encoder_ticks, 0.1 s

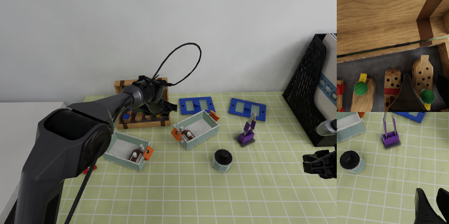R joints 4 50 -32 1 41 -1, 225 -279 164, 57 5 -82, 9 -100 0, 21. L joints -26 133 -103 9 41 -24, 505 95 25, 41 -6 -91, -12 -99 1, 37. Camera 13 42 567, 67 2 -74, 0 -100 -3
2099,2619,1684,2058,2515,2034,21,1757,3566,880,2151,2517,1776,37

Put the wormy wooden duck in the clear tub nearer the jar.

2099,2619,1684,2058,2515,2034,21,1757,3566,880,2151,2517,1776,36
